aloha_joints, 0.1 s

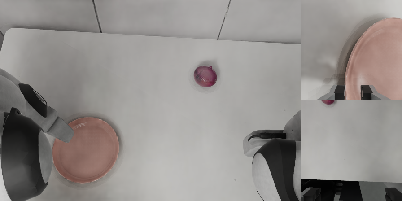R joints 1 -37 1 -159 0 119 44, 322 -244 300, -5 -1 -100, 4 -100 1, 78. L joints 0 25 15 -138 -38 137 118, 402 327 36, -20 -39 -90, -38 -82 44, 18. Camera 149 32 1015, 36 2 -93, 7 -100 0
[-0.008, 0.438, 0.256, -2.402, -0.669, 2.389, 2.063, 0.24, 0.017, -0.647, 0.011, -2.782, -0.009, 2.085, 0.770, 1.00]

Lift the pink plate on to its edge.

[0.009, 0.488, 0.237, -2.373, -0.721, 2.405, 2.104, 0.24, 0.017, -0.647, 0.011, -2.782, -0.009, 2.085, 0.770, 1.00]
